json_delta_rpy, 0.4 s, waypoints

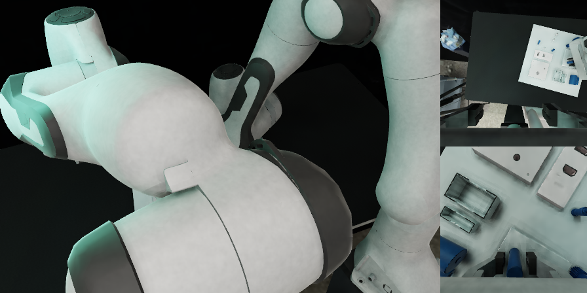R 449 -81 38, 0 0 -100, 96 27 0, 28. L 332 249 330, 2 1 -100, 0 -100 -1, 78. Camera -301 328 961, 61 -32 -72, -46 -89 0

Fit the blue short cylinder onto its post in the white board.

{"right": {"position": {"x": -3.3, "y": -1.4, "z": 21.6}, "grip": 0.00}}
